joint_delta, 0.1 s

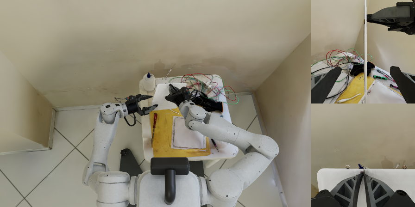R joints -29 -38 15 -121 100 1 -45, 530 -31 319, 85 41 -33, 28 -88 -38, 7. L joints 78 -60 -81 -93 -35 31 -55, 475 64 244, 38 -91 -17, -85 -41 33, 82. Camera -14 34 1295, 41 1 -91, 1 -100 -1

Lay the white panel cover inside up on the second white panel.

R500500500500500500500493 L492504515504492498507500
